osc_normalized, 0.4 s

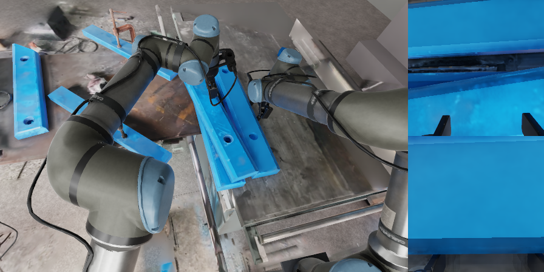R 679 -391 14, -2 21 -98, 100 5 -1, 87. L 720 -178 145, 13 -20 -97, -99 -5 -12, 77. Camera 94 30 799, 52 -18 -84, -19 -98 9

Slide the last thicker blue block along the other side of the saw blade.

[-0.003, 0.043, 0.002, 0.000, 0.000, 0.000, -0.99, 0.000, 0.000, 0.000, 0.000, 0.000, 0.000, -0.75]
